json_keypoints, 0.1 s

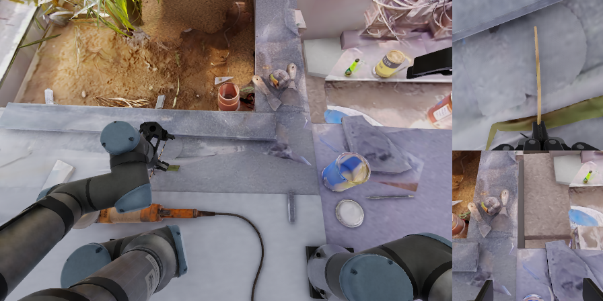R 374 -363 432, 48 2 -88, 0 -100 -2, 88. L 309 267 30, 11 7 -99, -32 -94 -11, 2. Camera 76 2 767, 37 3 -93, 4 -100 -1
{"right": {"points": [316.2, -365.5, 536.9, 373.8, -309.6, 432.8, 374.3, -417.1, 430.8]}, "left": {"points": [294.9, 258.1, 149.1, 305.0, 256.4, 29.0, 312.2, 277.5, 31.4]}}

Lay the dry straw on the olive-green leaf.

{"right": {"points": [316.2, -365.5, 536.9, 373.9, -309.5, 432.8, 374.3, -417.1, 430.9]}, "left": {"points": [294.1, 258.2, 147.1, 303.6, 256.5, 27.0, 310.7, 277.2, 29.3]}}
